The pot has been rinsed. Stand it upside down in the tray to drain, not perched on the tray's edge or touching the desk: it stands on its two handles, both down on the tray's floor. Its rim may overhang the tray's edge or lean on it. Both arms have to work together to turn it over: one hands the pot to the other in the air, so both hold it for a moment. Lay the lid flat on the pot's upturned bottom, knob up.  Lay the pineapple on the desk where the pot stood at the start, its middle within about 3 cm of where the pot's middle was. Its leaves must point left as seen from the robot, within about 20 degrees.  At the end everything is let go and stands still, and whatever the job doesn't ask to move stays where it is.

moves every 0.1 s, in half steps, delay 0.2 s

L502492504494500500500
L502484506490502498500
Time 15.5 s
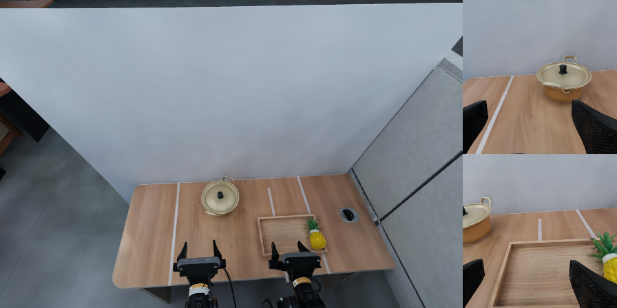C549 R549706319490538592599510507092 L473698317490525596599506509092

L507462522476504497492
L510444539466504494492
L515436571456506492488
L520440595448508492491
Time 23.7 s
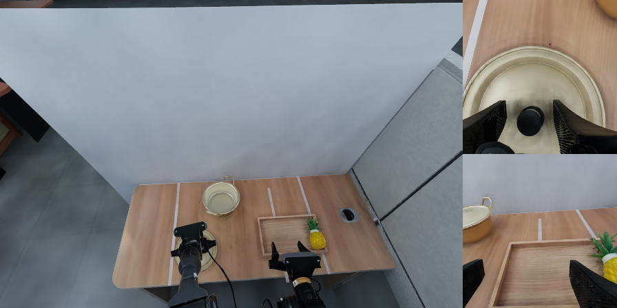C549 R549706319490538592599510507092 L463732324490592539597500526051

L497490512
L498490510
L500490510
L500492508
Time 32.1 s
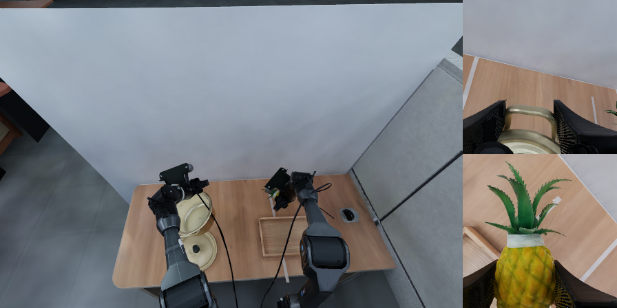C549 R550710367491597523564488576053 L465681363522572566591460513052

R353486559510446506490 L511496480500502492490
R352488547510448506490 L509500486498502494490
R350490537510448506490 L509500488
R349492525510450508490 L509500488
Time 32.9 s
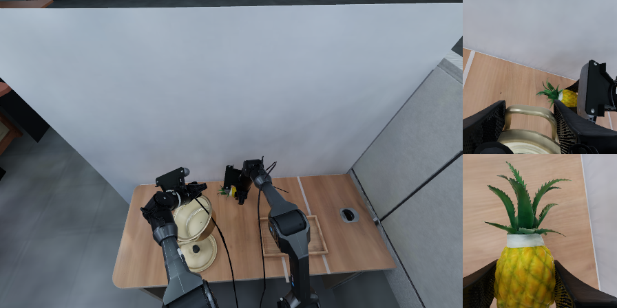C549 R504717376476597509508493599053 L466678358526570567588455513052

R443524511512484509490
R471518523514494509490
R483516525514500509490
R487518523512502509490
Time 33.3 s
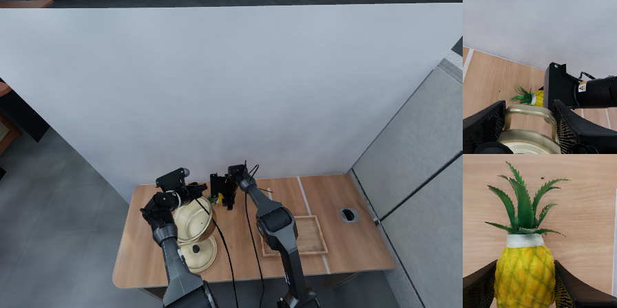C549 R491726373474596503491494599053 L466678358527570567588454513052

R487520523512502507490
R489514526512502507490
R489514524510504506490
R491514520508504504490
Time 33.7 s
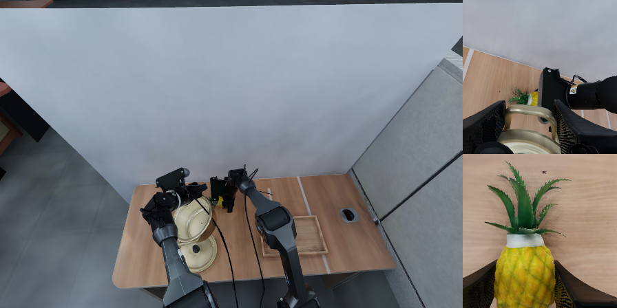C549 R490731374472596505490492599053 L466678358527570567588454513052

R493512518508504504490
R495512516506502502514
R495512516506502502506
R495512516
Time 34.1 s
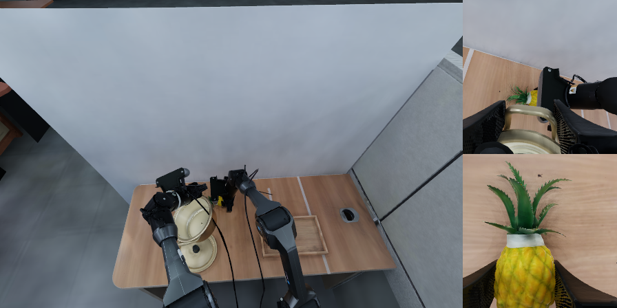C549 R489731375471595507491490599054 L466678358527570567588454513052

R493494518508502504500
R493486520508502504500
R495488514506502502500
R496490510
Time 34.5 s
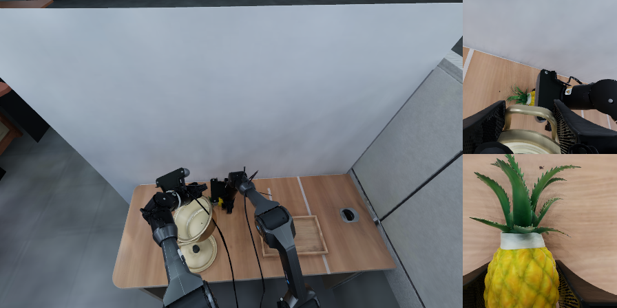C549 R490734375471596506491491599058 L466678358527570567588454513052

R496490508504500502522
R498492506502500502522
R500494502500500500510
R500494500
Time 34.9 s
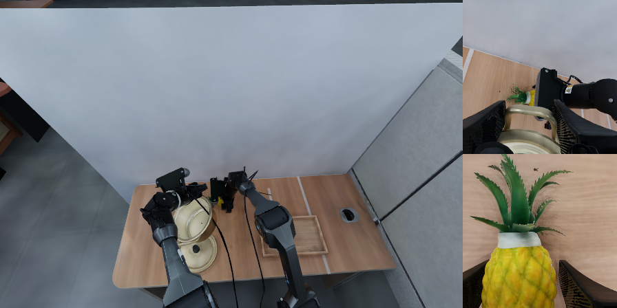C549 R489734376471595508492489599074 L466678358527570567588454513052

hold
R502500496
R502502496
R502502496
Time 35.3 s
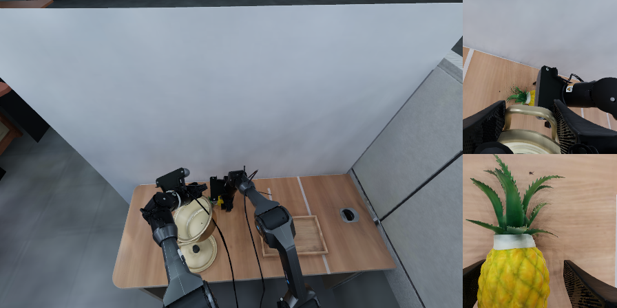C549 R489733377470595509492488599079 L466678358527570567588454513052

hold
hold
hold
hold
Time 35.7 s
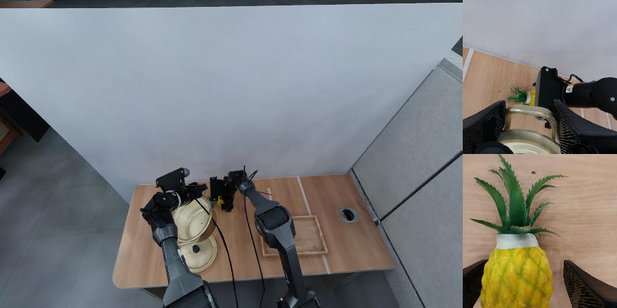C549 R489733376470595508491489599079 L466678358527570567588454513052

hold
R504490498
R506478498
R514444497502500500500
R524410497
R543392514518510499500
R561392527530518497500
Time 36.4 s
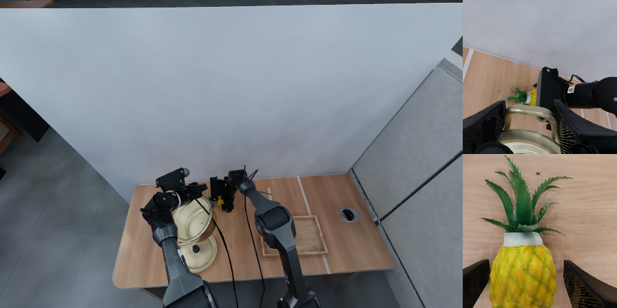C549 R490730375471595507491490599079 L466678358527570567588454513052

R578414540544526496500
R590436544552530494500
R592444540560528497500
R590438536564524499500
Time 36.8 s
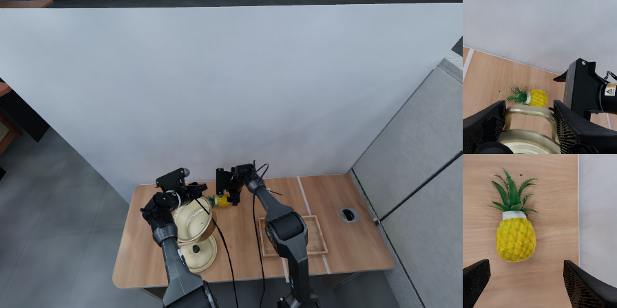C549 R499714378473593524499475597079 L466678358527570567588454513052

R581424522568518503500
R574416509570512505500
R557410487572504509506
R545408470571498513506
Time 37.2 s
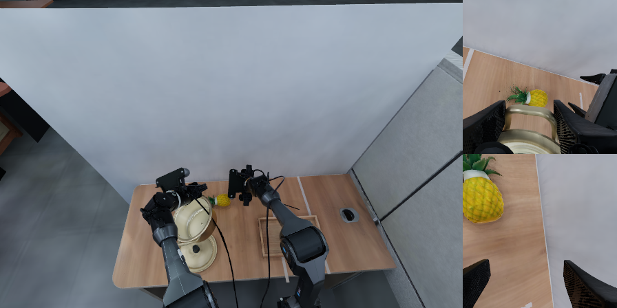C549 R513706382480580556510445583079 L466678358527570567588454513052

R525410445569488517500 L506496510502502498490
R509414426567482521500 L511494521502502494490
R492422404563476523500 L528486547503504484490
R483428387559472527500 L543480574501504476490
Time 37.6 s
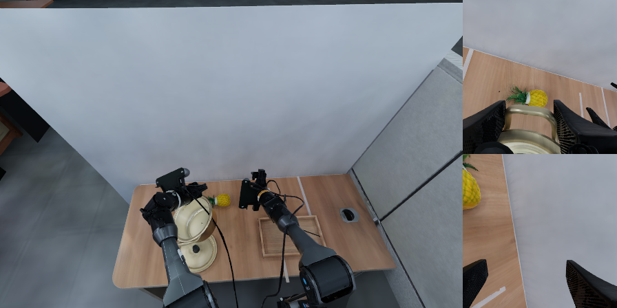C549 R521694375473554580513420558085 L467678358527569567588453513052

R472440375551466530500 L568480595498506464490
R464452366545462530500 L585486604494506456490
R460464362537460530500 L604502597488506449490
R460472360531460527500 L616514587482508447490
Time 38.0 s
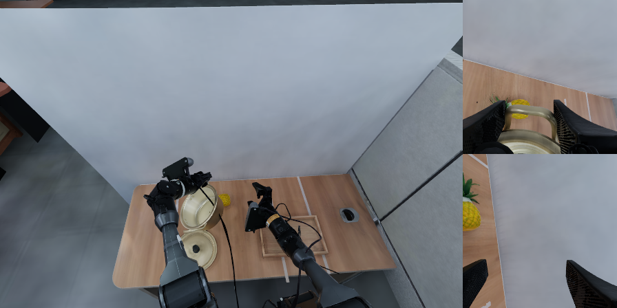C549 R519685357455523586518408535085 L474675369538565566581443510052

R464478374525464525505 L623534564472506447490
R469484390519468523505 L626546546466504446490
R478488421513478519500 L619560521460502448490
R485490443509484512500 L612566503456500452490
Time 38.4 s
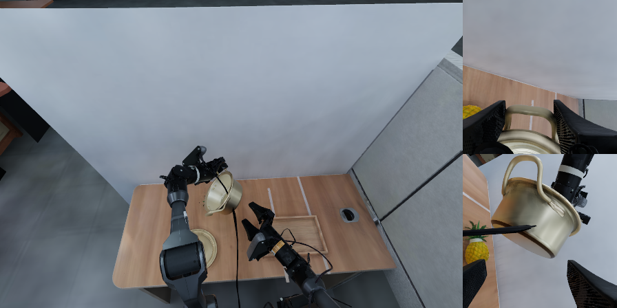C549 R513682336437503577525406524088 L493679382557558558563424514052

R491492468506490508500 L595564490458500460490
R495492482504494506500 L581562482459500468490
R495494488502494504500 L559546485469500477490
R496494490 L541532488477500483490
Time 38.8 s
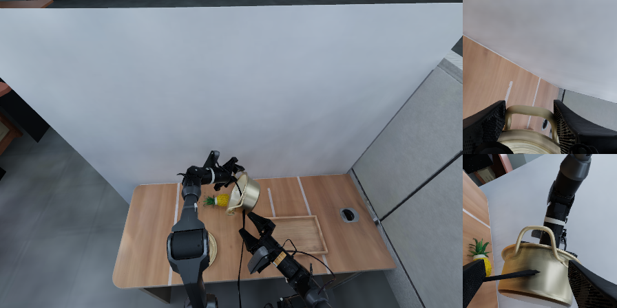C549 R511681328431496573529407523089 L510689383571554546543416531052

R496494490 L524518493484500489490
R498494492 L514512495488500493490
R498496494 L510510494492500496490
R498498496 L510508496494500496490
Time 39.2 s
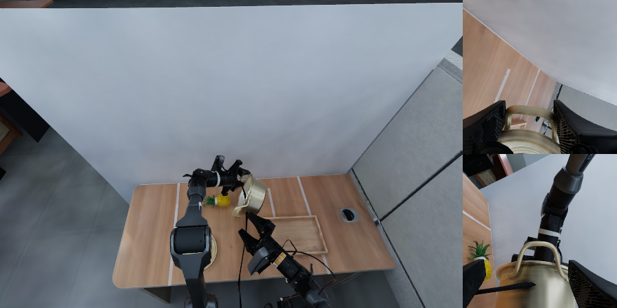C549 R511681328430496572529407523089 L515693382574552541537416540052

L510508496494502496490
L510508496494502498490
L508506496
L504504498
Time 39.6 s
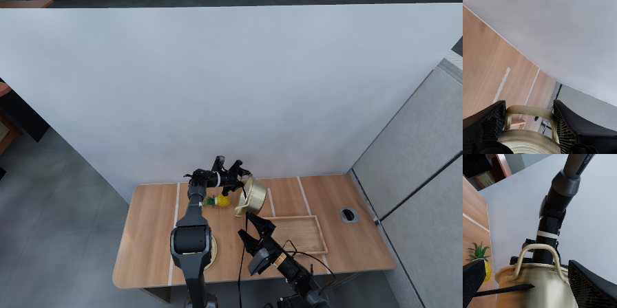C549 R511680327430495571530407522089 L516693381575552541536416541052

hold
hold
hold
hold
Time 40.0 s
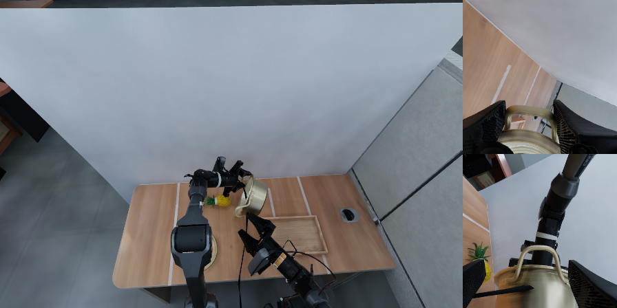C549 R511680327430495571530407522089 L517694381576552539535417543052

hold
R502496504
R504492508500500502500
R497484522500498504500
R490476536502498506500
R482476539
R478484539
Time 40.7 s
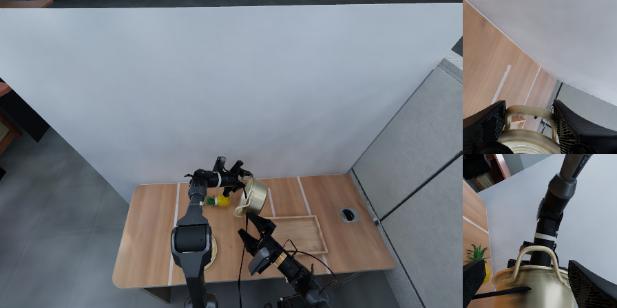C549 R510679328429493570531408522089 L517694381575553539536417543052

R476490539
R474492539
R478492535
R481492531
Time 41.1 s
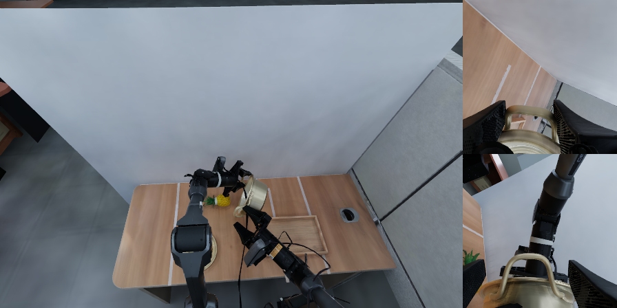C549 R507677333429492569532408523089 L517694381575553539536417543052

R489494524500502498460
R495496516500502498460
R499500512498502498461
R500504510498502498480
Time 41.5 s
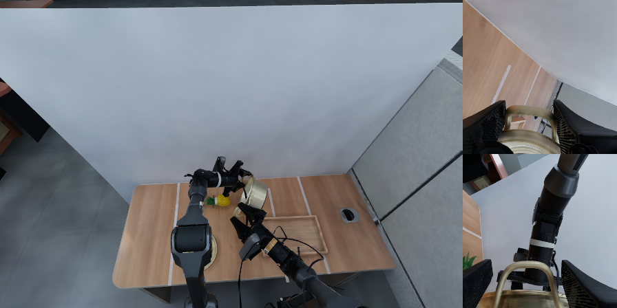C549 R504677336429492570532408523065 L517694381575553539536417543052

R500502510498502498481
R500502510498502498481
R500502510
R500502508
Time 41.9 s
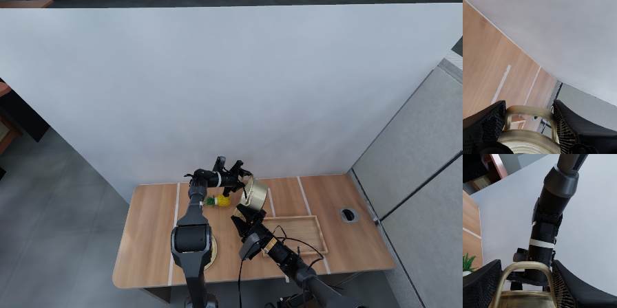C549 R504677336429493570532408523055 L517694381575553539535417543052

R500502506
R502502506 L504500498
R502502504 L504500496
R502502504 L504500496
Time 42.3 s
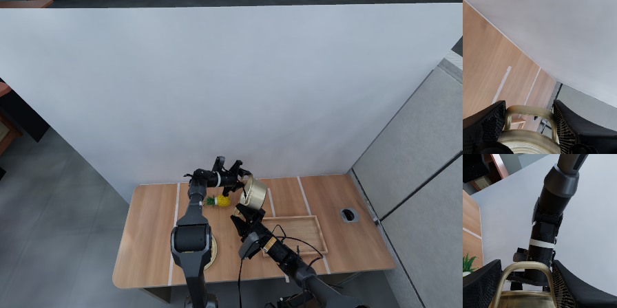C549 R503677337428493569532408523055 L516694382575553540535417543052

R502502504 L504500496
R502502502 L504500496
R502502502 L504500496
R502502502 L504500496
L504500496
L504500496
L502500496
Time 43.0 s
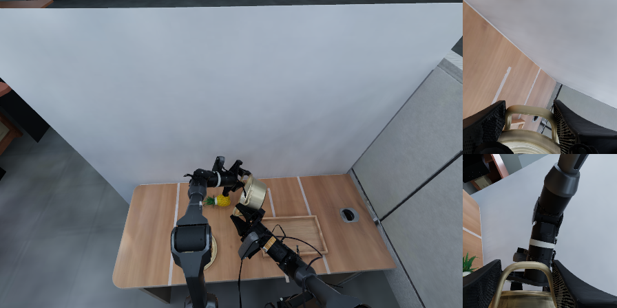C549 R503677337429493570532408523055 L516694382575553540535417543052

L502500496
L502500496500500500535
L502500496500500500535
L500500500500500500525
R496484492508496502490 L490498508502496500505
R496482492508496504490 L487500511
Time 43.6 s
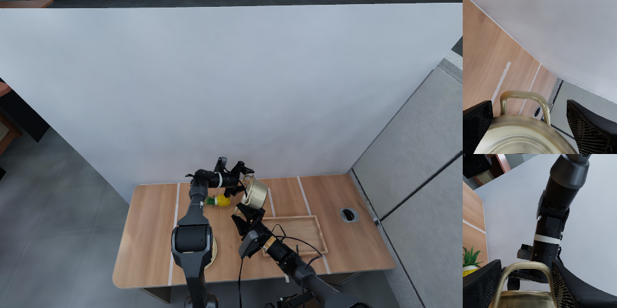C549 R504679339430497572530408526055 L518694380576552538536417543083

R496484492508496504490 L488500509
R494488492506496502490 L492500510
R496494494 L480494505
R498500496 L470488503
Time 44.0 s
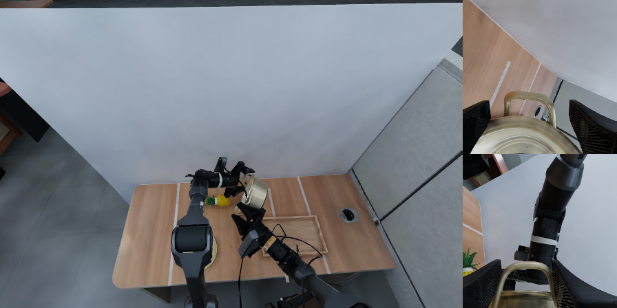C549 R504678338430494571532408524055 L518694380576552538536417542086

R498504500498500494490 L443486483500496508500
R502508506496504490490 L424484465499500516500
R509516516489512477490 L415510428496502534500
R515522525484516465490 L416542400494502550500
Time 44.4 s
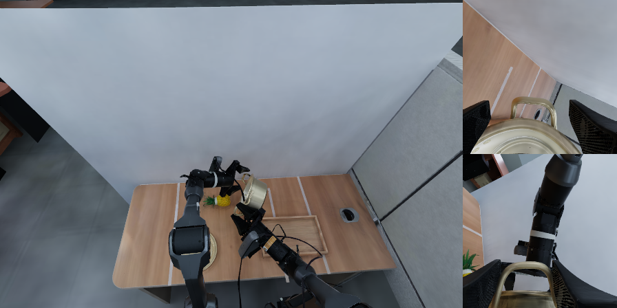C549 R504678338429495571531408524055 L511692380574553541536417542086

R531530527476524457490 L419564384491502560500
R545536528470530451490 L417570384493502566500
R555544521464532448490 L411568390497502566489
R563548515460534450490 L407564392499502566489
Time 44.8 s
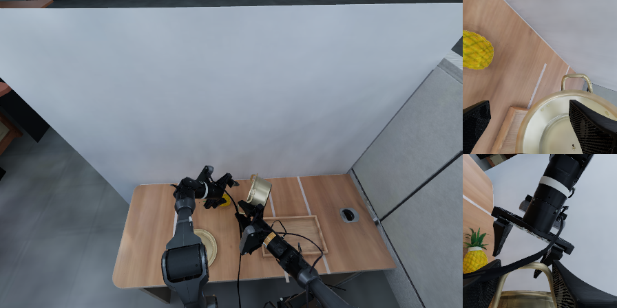C549 R507681342437514577516406530055 L498697363559571537558430542086

R566554505456532454490 L405560392501506566487
R566558497454532456490 L403556392503508568492
R564560491454532456490 L401554393505510568488
R567562489454532454490 L403550396505512568491
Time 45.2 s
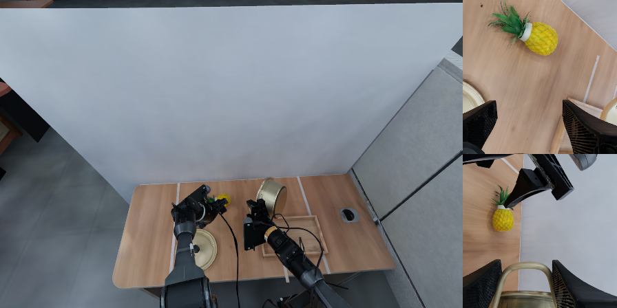C549 R517688344459546579496413549055 L484706343531588535581456539070

R563570487450526452490 L414542410505514560490
R557576481448524452490 L425534427504514552494
R549578476446522452490 L446522452504510538495
R545578474446520452490 L461512470505508528500
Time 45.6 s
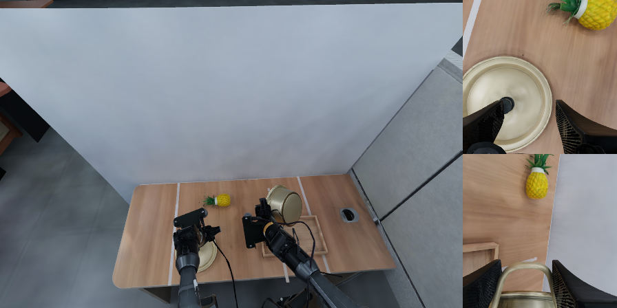C549 R527697343486571569485429569055 L470714325502593536594486531056

R541580472444518451490 L476504489503504516500
R539580470444516451490 L486500499504502508500
R538576466444516451490 L492500504
R538570462446514450490 L494500504
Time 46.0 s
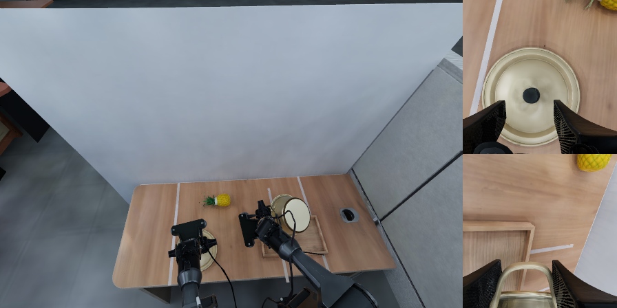C549 R533709340512588546478457588055 L465717319492593537596498527053

R536556462452514454490 L496500504
R534546461458512456490 L494500504
R528528467469510467490 L496500504
R521516471477508475490
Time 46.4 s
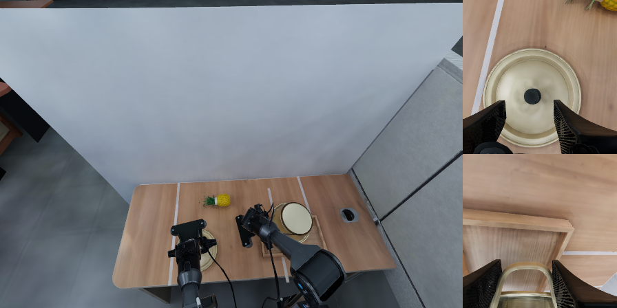C549 R537720337536591522477486596055 L465717319491592537596499526053

R517506477485506483490
R513502481489504487490
R513500481490504490490
R513498483492504492490
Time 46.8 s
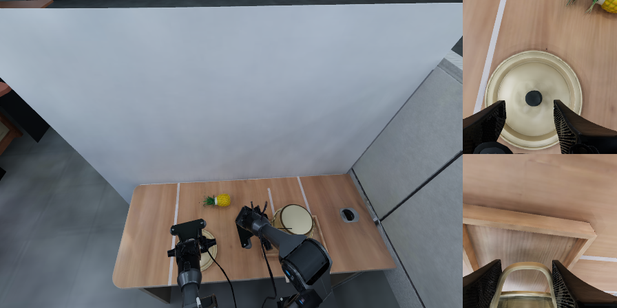C549 R538723336545589513478497598055 L464716320490592538596499526053

R513498481492504492490
R511498482492504492490
R509498484494504492490
R506500490496502496490
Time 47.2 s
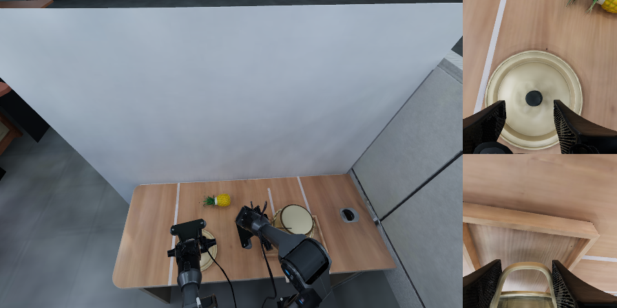C549 R539723335546588511479499598055 L464716320490592538596499526053

R502500496
hold
hold
R500508498 L500514502
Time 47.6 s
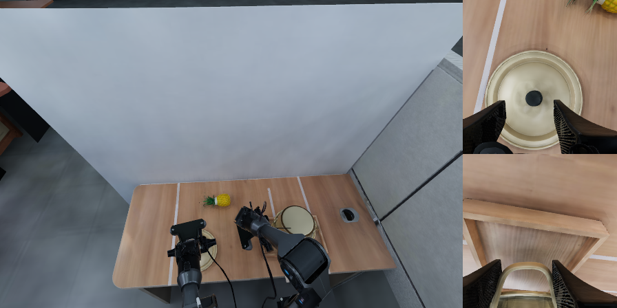C549 R540723333548587509479501598055 L464716320490592538596499526053

R498516498498504502490 L500526502
R498526498 L500542506
R496534500 L500552508
R496538500500502504490 L497556512
R500540498 L497556514
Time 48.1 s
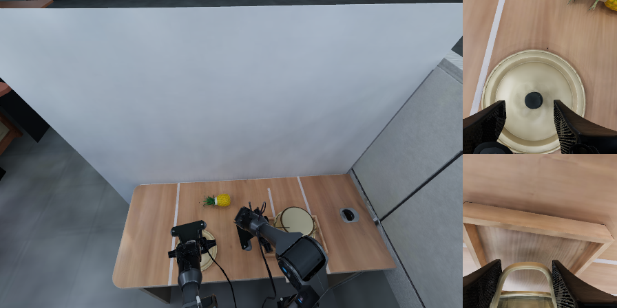C549 R539725333548587507480503598055 L464721320490591539596499527053

R502536498 L497546516
R504532500 L497536516
R504522500502500502516 L499522512500500500460
R504512500502500500516 L502512506500500500460
